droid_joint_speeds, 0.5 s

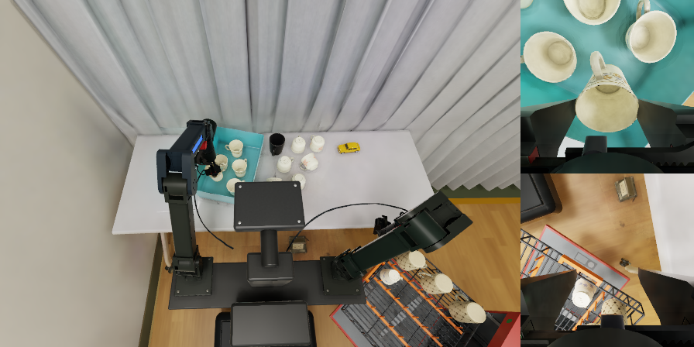R joints -59 109 37 -23 0 47, 114 -434 29, -3 6 -100, 96 -27 -4, 73. L joints -5 129 98 -67 2 -112, 394 216 121, -12 -2 -99, -94 -33 12, 63. Camera -84 23 993, 47 0 -88, 0 -100 0

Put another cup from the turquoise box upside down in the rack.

[0.34, -0.16, 0.17, -0.48, -0.31, 0.21, 0.08, 0.15, 0.18, 0.37, -0.28, 0.51, 0.37, 0.75]
